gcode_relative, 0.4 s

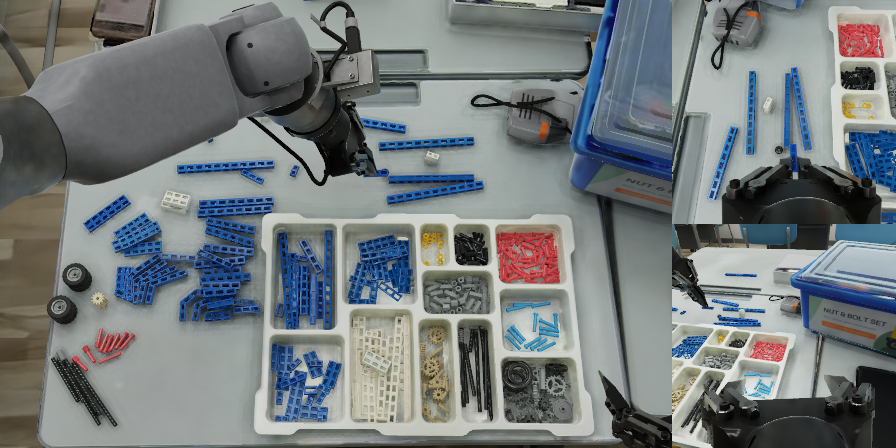R 302 -317 138, 79 22 -56, 26 -97 -2, 88. L 569 -46 50, 3 -40 -91, -100 -5 -1, 5. Camera 111 2 997, 38 0 -93, 0 -100 0

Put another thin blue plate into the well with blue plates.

T2 G91 G1 X-53.5 Y20.1 Z11.5 A0.5 B0.1 C-5.5 S0.0
